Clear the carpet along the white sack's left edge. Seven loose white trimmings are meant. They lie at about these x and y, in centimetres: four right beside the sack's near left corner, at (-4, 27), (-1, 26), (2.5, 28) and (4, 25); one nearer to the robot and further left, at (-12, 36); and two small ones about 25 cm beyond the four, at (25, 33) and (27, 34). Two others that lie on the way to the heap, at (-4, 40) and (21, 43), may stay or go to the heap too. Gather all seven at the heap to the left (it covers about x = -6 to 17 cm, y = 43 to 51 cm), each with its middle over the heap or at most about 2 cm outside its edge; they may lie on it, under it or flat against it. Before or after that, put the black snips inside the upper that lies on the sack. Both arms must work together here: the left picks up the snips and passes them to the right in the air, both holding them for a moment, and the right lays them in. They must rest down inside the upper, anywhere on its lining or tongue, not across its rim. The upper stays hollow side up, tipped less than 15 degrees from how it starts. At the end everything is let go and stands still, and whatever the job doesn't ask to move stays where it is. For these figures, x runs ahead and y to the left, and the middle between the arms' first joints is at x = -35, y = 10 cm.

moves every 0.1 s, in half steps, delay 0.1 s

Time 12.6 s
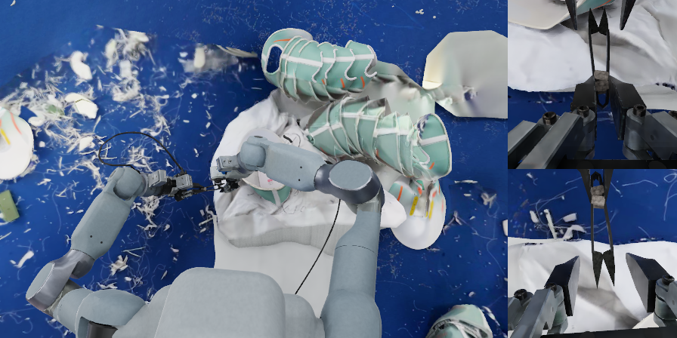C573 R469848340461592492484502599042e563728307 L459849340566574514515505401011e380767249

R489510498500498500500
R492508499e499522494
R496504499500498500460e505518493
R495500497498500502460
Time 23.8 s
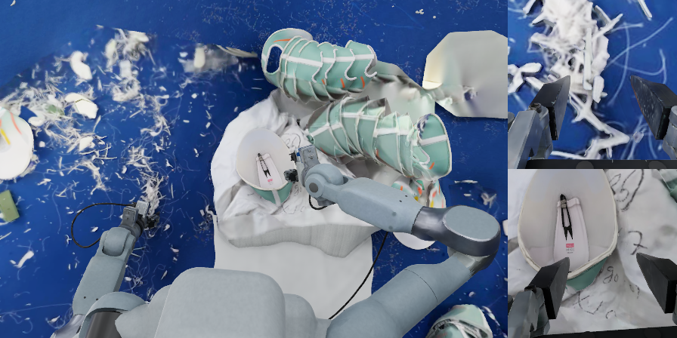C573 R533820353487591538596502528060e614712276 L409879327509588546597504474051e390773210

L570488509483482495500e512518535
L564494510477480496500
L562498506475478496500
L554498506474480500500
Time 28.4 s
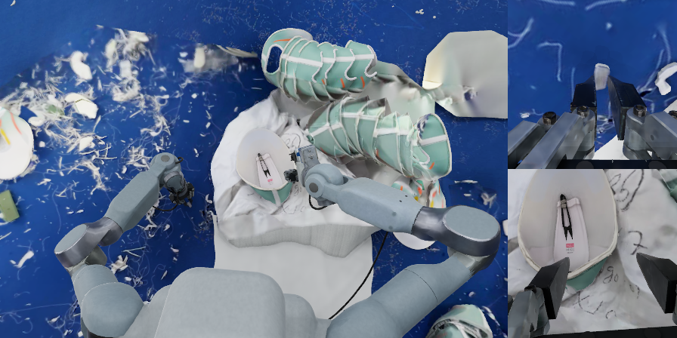C573 R533820353487591538596502528060e614712276 L440877333514597478583500555011e392767272

L437502522500484500490
L437500522500484500490e477478508
L435500522500484500490e479476509
L431502523500486502490
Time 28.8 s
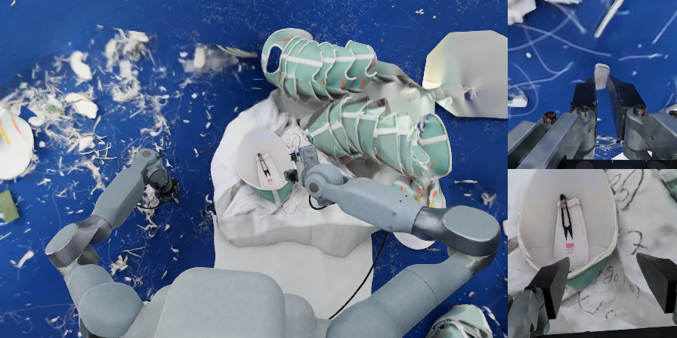C573 R533820353487591538596502528060e614712276 L428878337517597480576500564011e388764272

L440502520500488500490
L462500514500490500490
L470502513500494500490
L474506512500496500490
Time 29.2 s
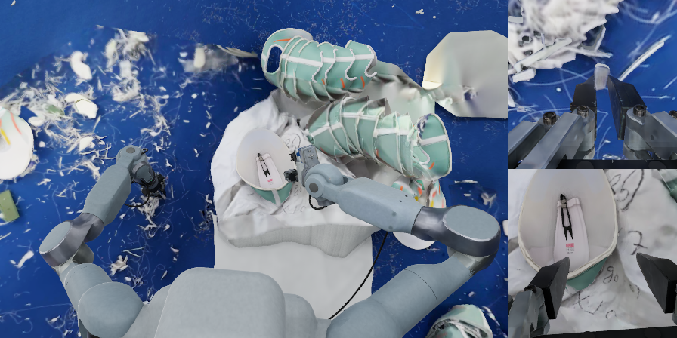C573 R533820353487591538596502528060e614712276 L417878340518597481572500570011e386761273

L474506512
L483504509500496498490
L489504508
L491504507
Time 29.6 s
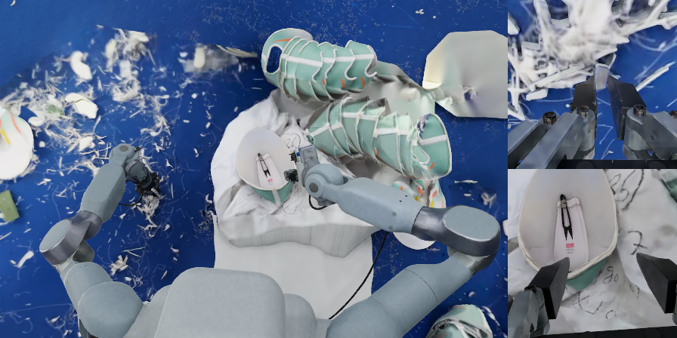C573 R533820353487591538596502528060e614712276 L411879342518597482570500572011e386761275

L493504507
L493506507e498490511
L493506505e498490512
L488504504
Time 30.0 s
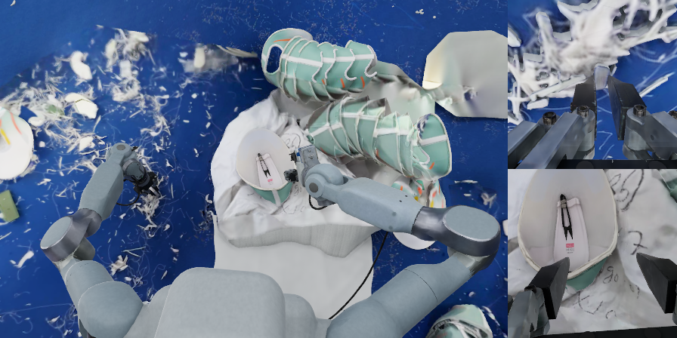C573 R533820353487591538596502528060e614712276 L409880343519596482569500572011e387760276

L490502502
hold
hold
hold
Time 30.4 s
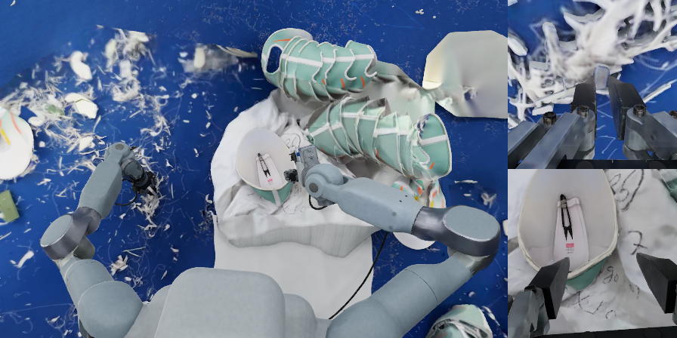C573 R533820353487591538596502528060e614712276 L408880344519596482569500572011e387759277

L502498502500500500522
L502494502500500500522
L514490500500500500517
L526488498500500500505
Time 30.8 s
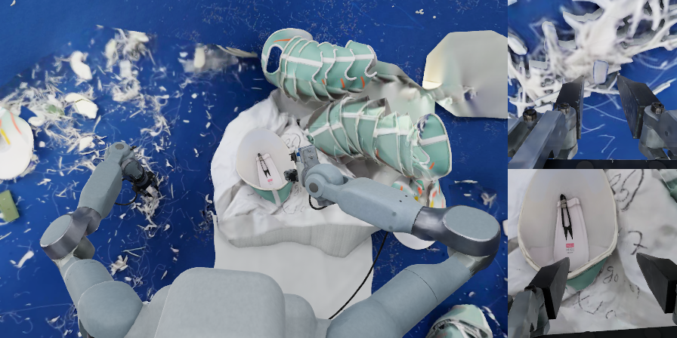C573 R533820353487591538596502528060e614712276 L408880344519597482569500572029e387759277

L548488494
L562488492500504500500
L570492493502510500500
L576498494502512498500
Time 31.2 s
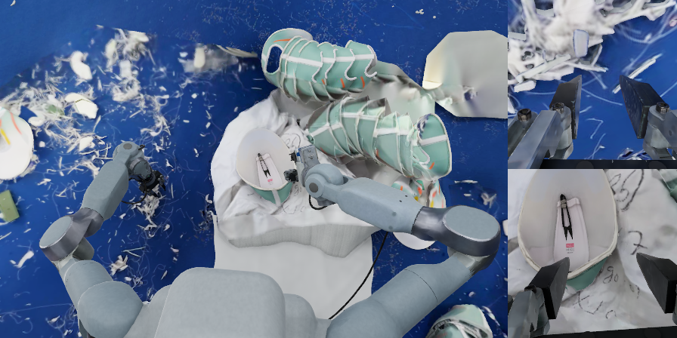C573 R533820353487591538596502528060e614712276 L416877343518597482570500571032e387760276

L575502490500512498500
L572502493498512500500
L572500495498512500500
L574498496500510498500
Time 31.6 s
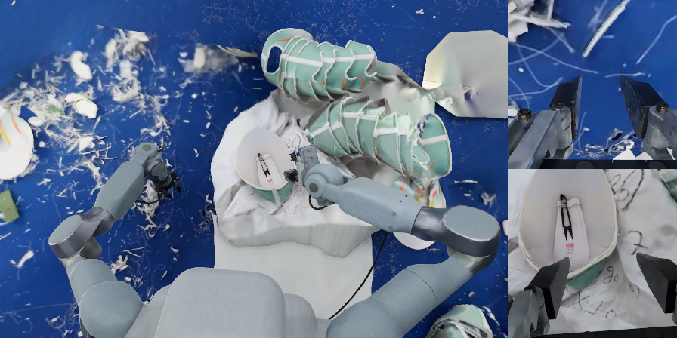C573 R533820353487591538596502528060e614712276 L430878342516597480576501565032e391762278

L570500495500510498500
L570500495500512500500
L570498495500512500500
L568498495500510498500
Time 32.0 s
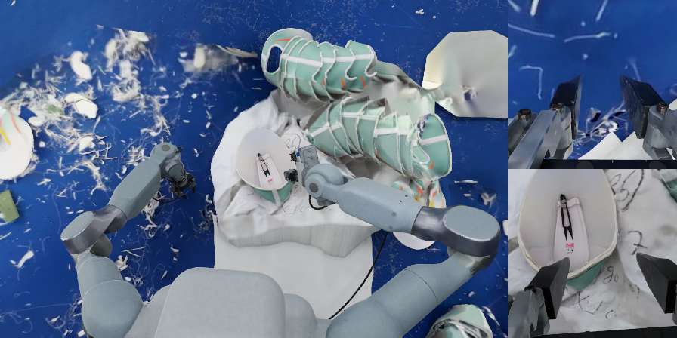C573 R533820353487591538596502528060e614712276 L444878341515597479580500559032e397765280

L542500497500506500500
L534502497500506500500
L534504497
L540504496500506500500
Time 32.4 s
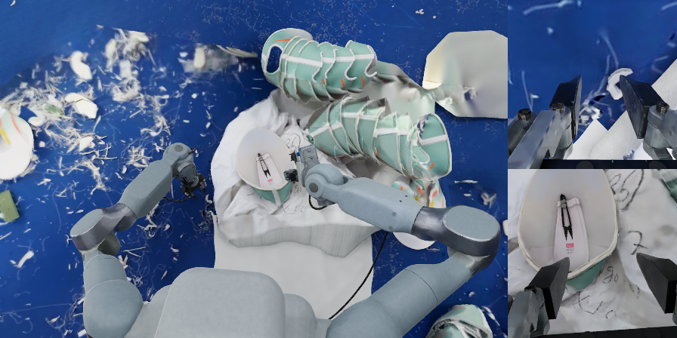C573 R533820353487591538596502528060e614712276 L453878341514597479583500556032e401766282

L524502496
L512508496e504494512
L508514497e504494512
L504516497
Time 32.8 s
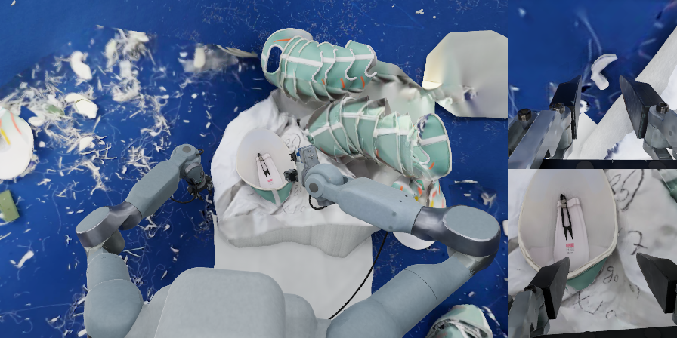C573 R533820353487591538596502528060e614712276 L457879340514597478584500554032e404766284

L506512497
L508512497
L505514495
L505516495
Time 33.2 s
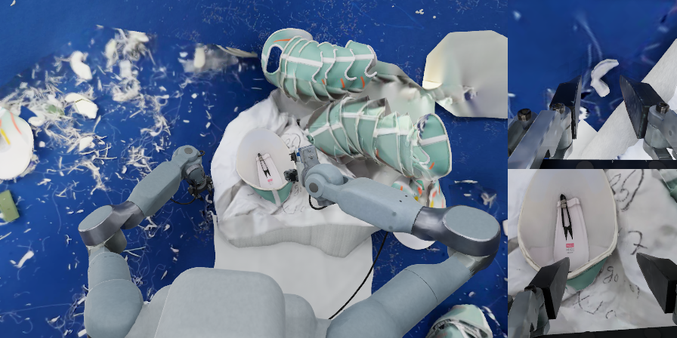C573 R533820353487591538596502528060e614712276 L458882340514597479584500554032e405766285

L505512493
L505506495
L504502497
L506500497
